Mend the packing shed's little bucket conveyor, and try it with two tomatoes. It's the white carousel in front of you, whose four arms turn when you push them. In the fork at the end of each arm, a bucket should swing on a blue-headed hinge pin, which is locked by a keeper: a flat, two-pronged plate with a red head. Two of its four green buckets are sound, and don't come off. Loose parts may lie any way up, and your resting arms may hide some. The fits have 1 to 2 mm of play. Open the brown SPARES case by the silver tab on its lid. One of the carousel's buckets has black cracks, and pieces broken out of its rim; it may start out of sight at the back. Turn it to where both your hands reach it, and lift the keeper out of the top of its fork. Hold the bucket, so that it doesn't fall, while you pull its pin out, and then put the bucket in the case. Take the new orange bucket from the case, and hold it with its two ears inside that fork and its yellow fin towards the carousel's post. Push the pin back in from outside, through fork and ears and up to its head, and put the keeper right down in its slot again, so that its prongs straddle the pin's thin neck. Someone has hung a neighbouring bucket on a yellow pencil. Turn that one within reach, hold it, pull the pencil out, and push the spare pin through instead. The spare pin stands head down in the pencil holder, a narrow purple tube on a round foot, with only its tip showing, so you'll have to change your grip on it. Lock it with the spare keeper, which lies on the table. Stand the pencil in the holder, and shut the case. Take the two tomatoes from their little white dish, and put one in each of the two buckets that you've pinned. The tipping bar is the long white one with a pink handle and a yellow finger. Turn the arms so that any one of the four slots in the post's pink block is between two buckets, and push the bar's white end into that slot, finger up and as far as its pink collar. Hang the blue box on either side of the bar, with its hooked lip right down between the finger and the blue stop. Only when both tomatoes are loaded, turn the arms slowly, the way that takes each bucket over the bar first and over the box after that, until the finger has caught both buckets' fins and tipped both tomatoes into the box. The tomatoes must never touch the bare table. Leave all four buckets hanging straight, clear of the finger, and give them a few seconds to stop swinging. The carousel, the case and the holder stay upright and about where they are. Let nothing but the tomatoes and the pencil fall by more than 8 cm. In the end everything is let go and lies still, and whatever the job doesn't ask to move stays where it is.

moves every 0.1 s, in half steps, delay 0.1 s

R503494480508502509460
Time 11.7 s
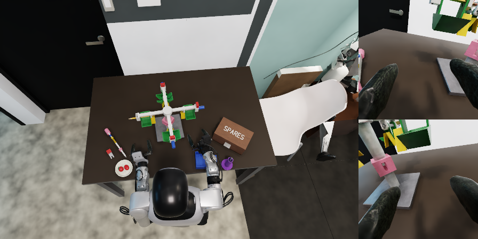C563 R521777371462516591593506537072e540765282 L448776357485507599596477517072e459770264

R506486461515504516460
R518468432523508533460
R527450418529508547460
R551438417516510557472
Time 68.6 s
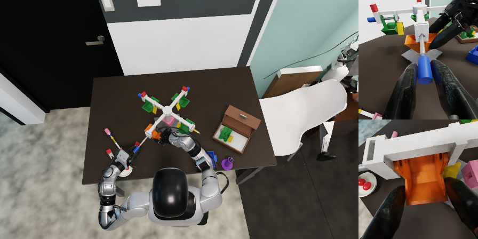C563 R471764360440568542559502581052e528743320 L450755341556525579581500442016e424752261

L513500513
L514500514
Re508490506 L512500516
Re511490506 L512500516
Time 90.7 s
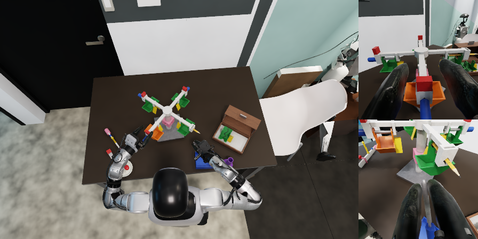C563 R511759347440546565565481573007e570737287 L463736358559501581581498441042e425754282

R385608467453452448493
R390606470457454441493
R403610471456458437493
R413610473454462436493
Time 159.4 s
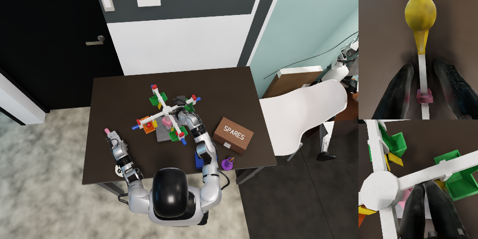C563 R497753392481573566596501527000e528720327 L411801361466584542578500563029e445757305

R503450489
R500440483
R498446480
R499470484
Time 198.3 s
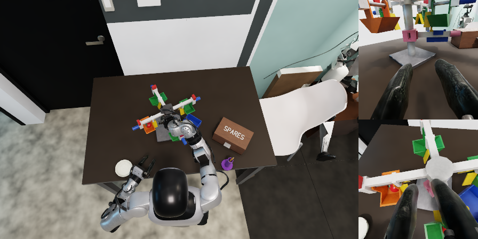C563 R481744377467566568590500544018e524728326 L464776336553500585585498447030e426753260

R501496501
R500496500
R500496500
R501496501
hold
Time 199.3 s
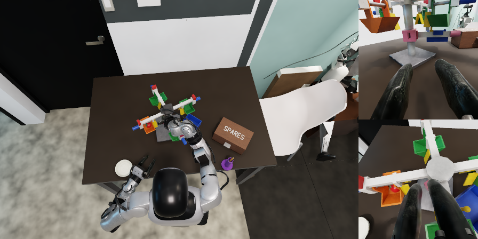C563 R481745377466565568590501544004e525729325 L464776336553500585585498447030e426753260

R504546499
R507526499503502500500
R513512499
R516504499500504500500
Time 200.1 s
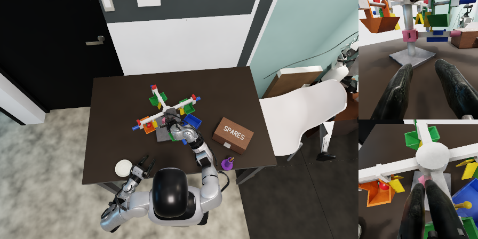C563 R484751377468564570591501540000e528735323 L464776336553500585585498447030e426753260

R521506502
R525506506499508499500
R528508509500508497500
R532508510499510496500
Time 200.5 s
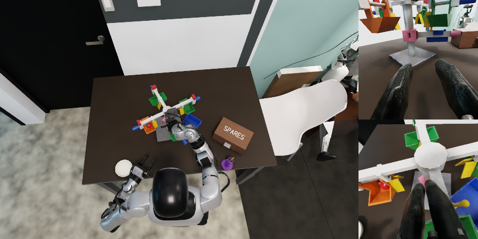C563 R485751376467564569591503541000e529736323 L464776336553500585585498447030e426753260

R534508512499510496500
R532510513499510496500
R532510513499510496500
R532510516499512496500
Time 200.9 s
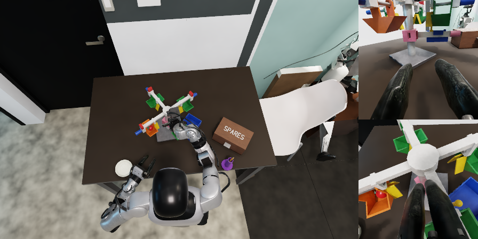C563 R487751377468564570592503539000e530736323 L464776336553500585585498447030e426753260

R535510519499514496500
R539510523500514494500e518492502
R541508525502514493500e518492502
R541508525502516493500
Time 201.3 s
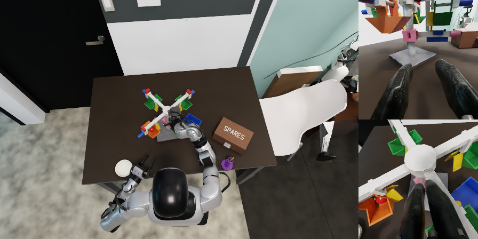C563 R488751379468564570592504538000e531735324 L464776336553500585585498447030e426753260

R536508523500514494500
R532506525500512494500
R535504527502514493500
R536504529503516494500
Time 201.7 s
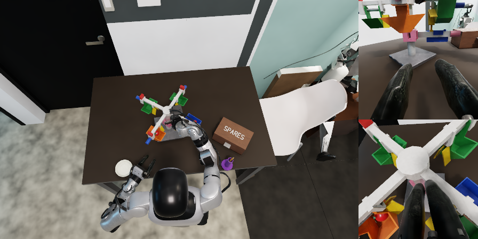C563 R490752380470565569593504537000e532733324 L464776336553500585585498447030e426753260

R536502532504516496500
R536500532504516496500
R533500532503514494500
R531498532503512494500
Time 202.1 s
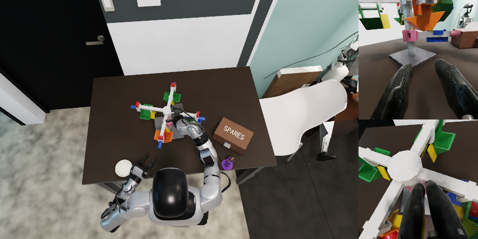C563 R492752383472566570594504534000e532732325 L464776336553500585585498447030e426753260

R526496530504510496500
R524496530506510497500
R518494530506510497500
R514492529506508497500
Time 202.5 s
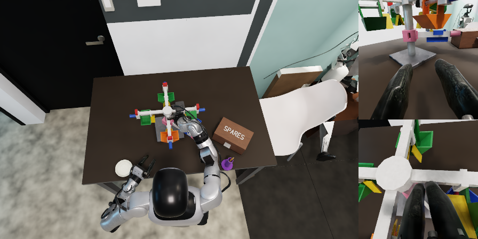C563 R494753387475567570595503531000e532730325 L464776336553500585585498447030e426753260

R512492527504508499500
R510488521504506499500
R507482516504504499500
R508466503506504500500
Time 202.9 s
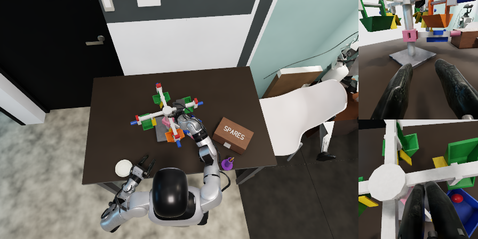C563 R495753389477567570596502529000e531727326 L464776336553500585585498447030e426753260

R510448493506504500500
R506434486507502502500
R503430483506500503500
R500462486
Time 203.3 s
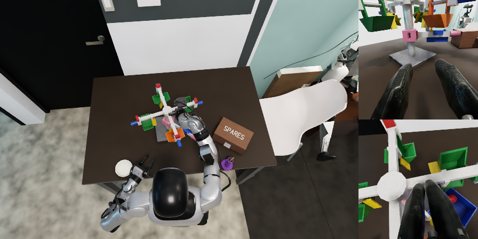C563 R497746389479565573596501527000e531725326 L464776336553500585585498447030e426753260

R502484493
R501496499
hold
hold
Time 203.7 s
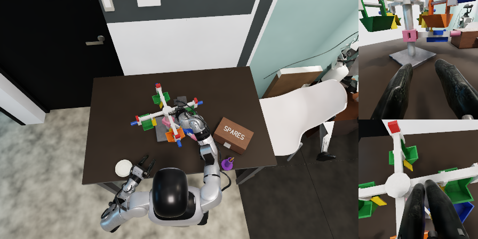C563 R497742387478565573596501528000e531724326 L464776336553500585585498447030e426753260

hold
hold
hold
hold
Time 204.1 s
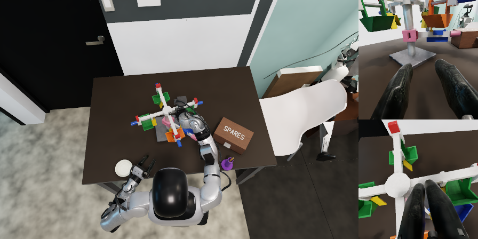C563 R497742387478565573596501528000e531724326 L464776336553500585585498447030e426753260

hold
hold
hold
hold
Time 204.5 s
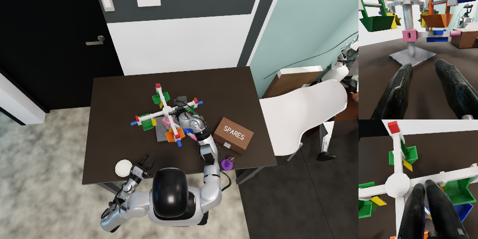C563 R497742387478565573596501528000e531724326 L464776336553500585585498447030e426753260

hold
hold
hold
hold
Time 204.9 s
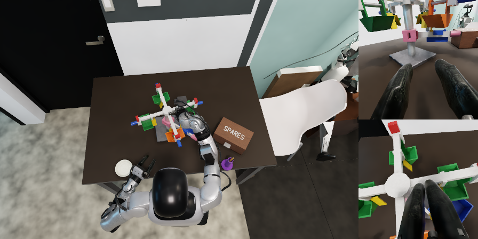C563 R497742387478565573596501528000e531724326 L464776336553500585585498447030e426753260

hold
hold
hold
hold
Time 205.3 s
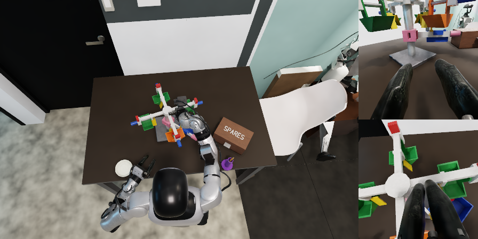C563 R497742387478565573596501528000e531724326 L464776336553500585585498447030e426753260

hold
hold
hold
hold
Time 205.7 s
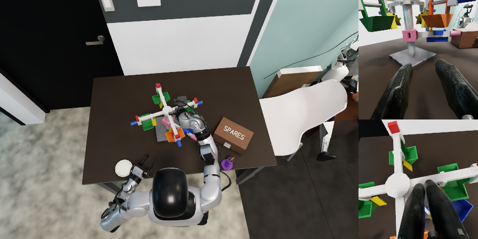C563 R497742387478565573596501528000e531724326 L464776336553500585585498447030e426753260

hold
hold
hold
hold
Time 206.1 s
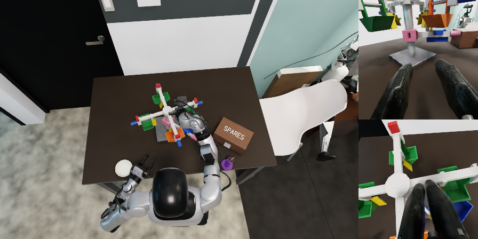C563 R497742387478565573596501528000e531724326 L464776336553500585585498447030e426753260

hold
hold
R480494488499496499500
R459488478499490499500
R424492462499480499500
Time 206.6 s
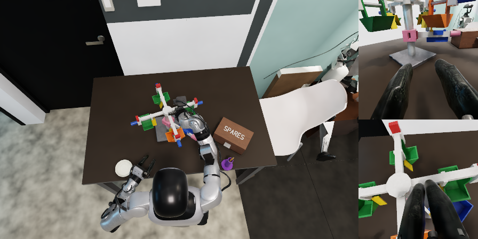C563 R495741387478565573596501529000e530724326 L464776336553500585585498447030e426753260

R403498455503474497500
R410510459501474499500
R431520469501480501500
R465540484500490503500
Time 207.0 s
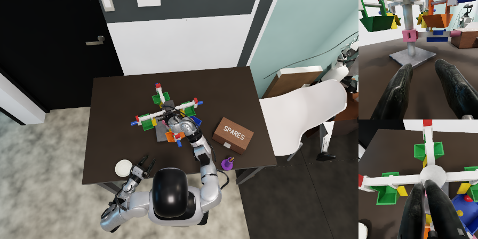C563 R481741380468565569591500542000e525725326 L464776336553500585585498447030e426753260

R480556491
R500552497
R501542496
R509524494
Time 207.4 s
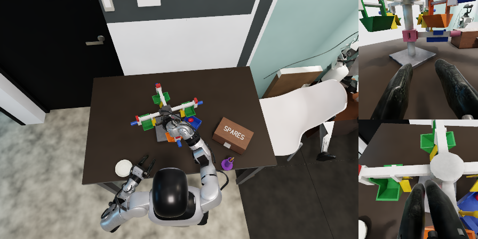C563 R478749378466565568590501544000e525730325 L464776336553500585585498447030e426753260

R514512495501504499500
R517504495
R516504493499504501500
R516504493
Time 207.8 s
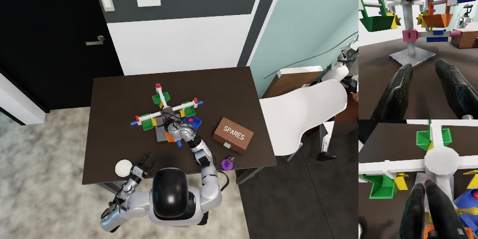C563 R481751378467564569590500543000e527733324 L464776336553500585585498447030e426753260

R518504496499504501500
R520506498
R523508500499508499500
R528510503499508499500
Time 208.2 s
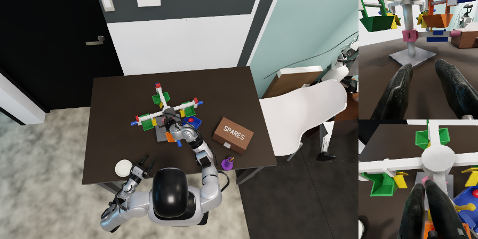C563 R482750376466564569590502543000e528734324 L464776336553500585585498447030e426753260

R531510506497510497500
R535512508499510496500
R534512509499510496500
R535512511499510496500
